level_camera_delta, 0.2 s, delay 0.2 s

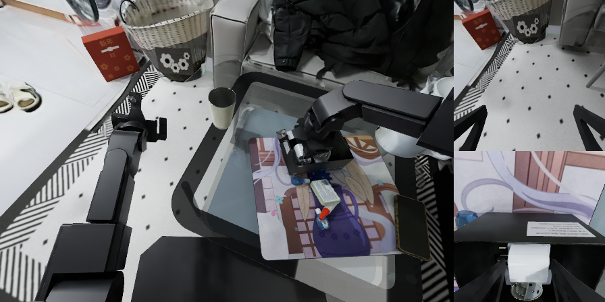R 243 525 309, 1 100 0, -15 1 99, 51. L -247 509 400, -9 54 84, 99 15 1, 99. Base. Camera 581, 1 87 49, 100 -2 0

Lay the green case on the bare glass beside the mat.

R491461497498505500501 B500500500
